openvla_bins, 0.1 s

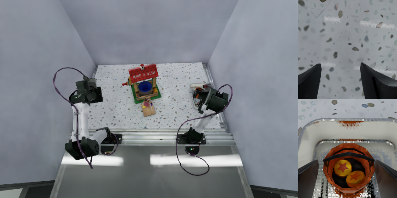R 429 -72 1049, -3 -77 63, 100 -6 -3, 73. L -360 -2 874, -6 -17 98, 99 -13 4, 49. Camera 932, -5 -51 -86

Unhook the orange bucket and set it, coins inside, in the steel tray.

128 130 121 125 126 130 218 128 128 128 128 128 128 148
